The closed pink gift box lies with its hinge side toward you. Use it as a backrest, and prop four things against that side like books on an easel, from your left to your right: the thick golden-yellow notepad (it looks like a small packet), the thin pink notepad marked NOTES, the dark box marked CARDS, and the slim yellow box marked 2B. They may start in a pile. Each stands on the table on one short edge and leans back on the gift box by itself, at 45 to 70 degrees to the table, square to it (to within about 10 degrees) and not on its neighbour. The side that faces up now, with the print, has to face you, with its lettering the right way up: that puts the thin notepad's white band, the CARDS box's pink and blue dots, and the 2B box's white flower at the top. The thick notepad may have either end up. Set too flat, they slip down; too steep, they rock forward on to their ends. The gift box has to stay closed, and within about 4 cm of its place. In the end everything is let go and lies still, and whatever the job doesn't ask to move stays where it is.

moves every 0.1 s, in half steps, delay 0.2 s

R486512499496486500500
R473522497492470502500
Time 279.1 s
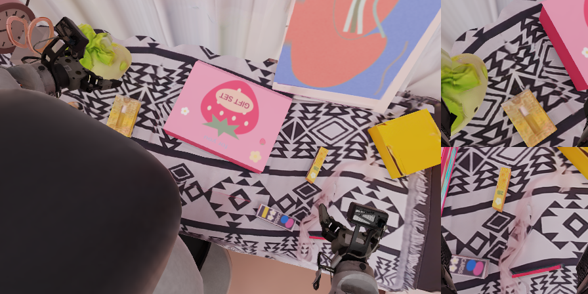C578 R576696256523558578596500472121e506684158 L433692346562557554566498425121e374680240

R469530495489464502500
R473532493488464500500
R469534495488464500493
R469534495490464499493
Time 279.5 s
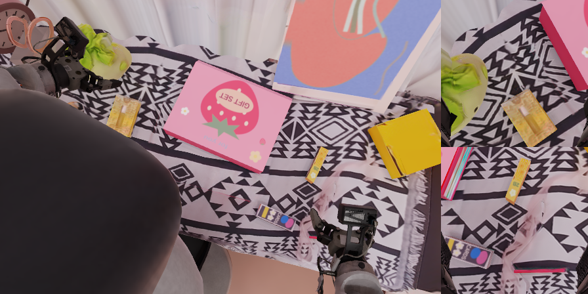C578 R569701256504562578600500495121e512681155 L433692346562557554566498425121e374680240

R467534496490464499486e562464468
R467536496489464497489e570458466
R463540492486462496484
R463538492487462498489
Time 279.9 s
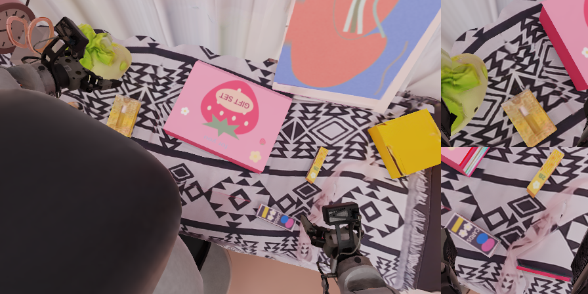C578 R563708256485567572598500520107e522677151 L433692346562557554566498425121e374680240

R463536496489464497485
R466536497490464494490e568460493
R463536496491464493485e570454493
R462542487489462493489
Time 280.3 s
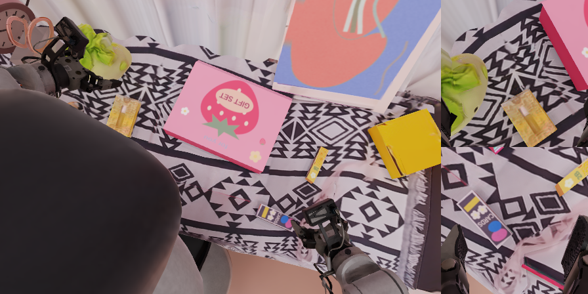C578 R554716255468573560588500548087e535670149 L433692346562557554566498425121e374680240

R461542488490462494484
R464538494491462493489e585440515
R469542490489462490491
R475544489489464490500
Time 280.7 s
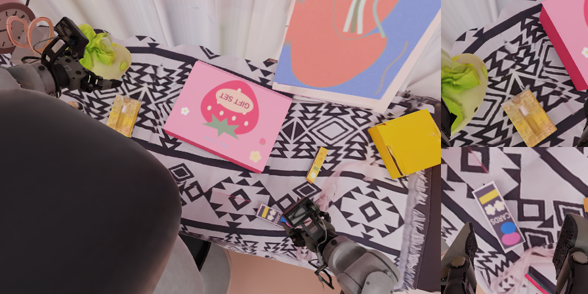C578 R546723254457577548575500567071e547663150 L433692346562557554566498425121e374680240

R485524495494478494500e553458527
R492522495496480493500e542468528
R492526495496478493500
R489526497495478496500
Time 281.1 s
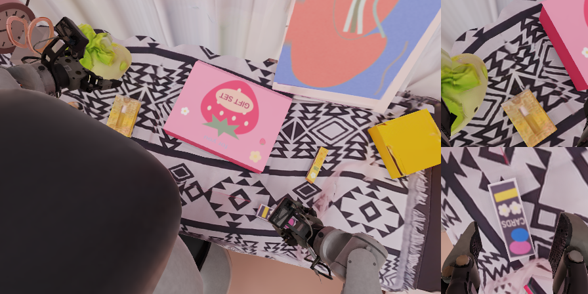C578 R542730252453582534559500581067e559655156 L433692346562557554566498425121e374680240

R497514502498486497500e527482526
R501512502500488496500
R503512501500488496500
R496512500498490497500
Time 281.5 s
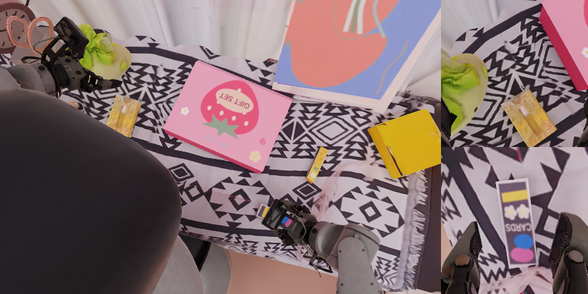C578 R541734252452583528551500586067e563653161 L433692346562557554566498425121e374680240

R500510500498492497500
R500510500499492498500e516488519
R500510500499490498500
R503510501500490496500
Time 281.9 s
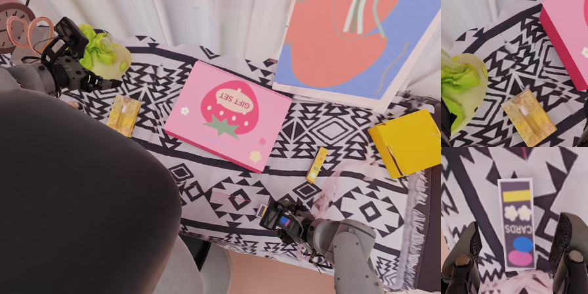C578 R539736252451584524544501590067e565652164 L433692346562557554566498425121e374680240

R501506502501494497500
hold
Re507492508
Re507492508
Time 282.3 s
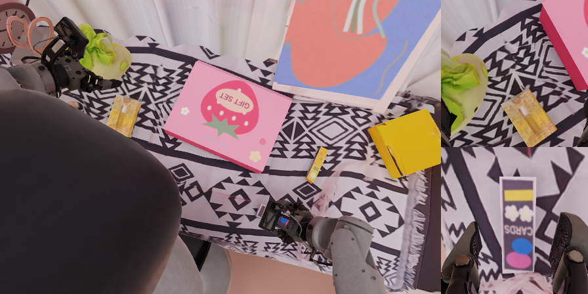C578 R540738252452585522541500591067e567651166 L433692346562557554566498425121e374680240

hold
hold
hold
hold
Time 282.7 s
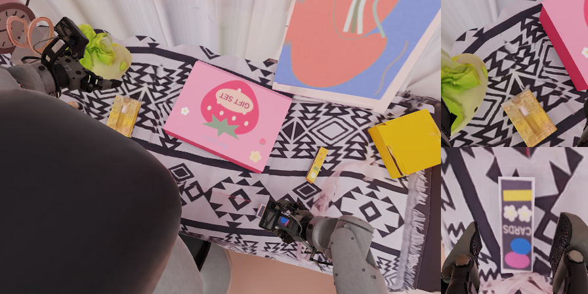C578 R540737252452585522541500591067e567650166 L433692346562557554566498425121e374680240

hold
hold
hold
R503522501
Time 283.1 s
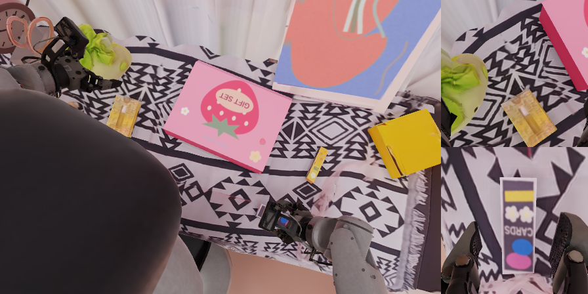C578 R539738252452585522541500591067e567651166 L433692346562557554566498425121e374680240

R503546501499500498500
R499552498
R493548500e501512518
R495538499e507502519
